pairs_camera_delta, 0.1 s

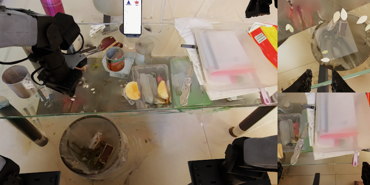R 290 -177 429, -5 7 100, 100 -2 5, 94. L -217 -3 602, -4 52 85, 94 30 -14, 26. Camera 558, 5 -54 -84

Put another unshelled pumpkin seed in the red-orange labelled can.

R: position x=+0 y=+0 z=+0 | L: position x=+2 y=+10 z=+11 rotation rx=-1.5 ry=-0.2 rz=+0.5 grip=+1
